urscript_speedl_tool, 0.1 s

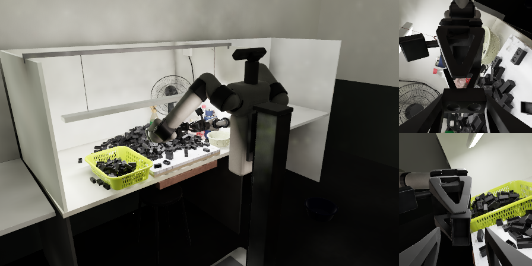R -62 564 1649, -81 -12 -58, -57 39 72, 47. L -84 563 1624, 66 20 73, 13 92 -38, 41. Camera 753, 0 34 94, 100 0 0

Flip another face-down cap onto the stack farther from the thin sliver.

speedl(in_tool([-0.003, 0.000, 0.020, 0.02, -0.03, -0.02]), a=5) # right
rq_move(149) # right
speedl(in_tool([0.000, 0.000, 0.000, 0.00, 0.00, 0.00]), a=5) # left
rq_move(153) # left
